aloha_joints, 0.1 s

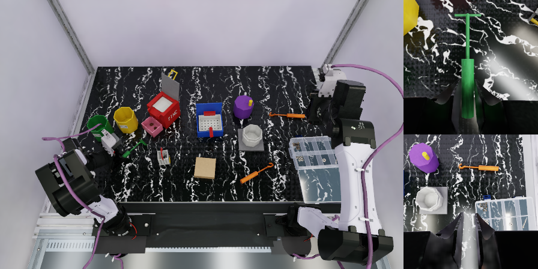R joints -7 62 73 -47 -6 -3, 296 -327 288, 81 0 -58, 0 -100 0, 11. L joints 36 86 34 -26 56 75, 260 343 28, 59 -60 -54, -71 -71 1, 16. Camera -176 11 952, 51 1 -86, 0 -100 -1
[0.631, 1.509, 0.598, -0.455, 0.973, 1.301, 0.18, -0.130, 1.074, 1.282, -0.817, -0.111, -0.047, 0.13]

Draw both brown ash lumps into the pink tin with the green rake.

[0.639, 1.552, 0.585, -0.403, 0.985, 1.330, 0.00, -0.130, 1.074, 1.282, -0.817, -0.111, -0.047, 0.12]
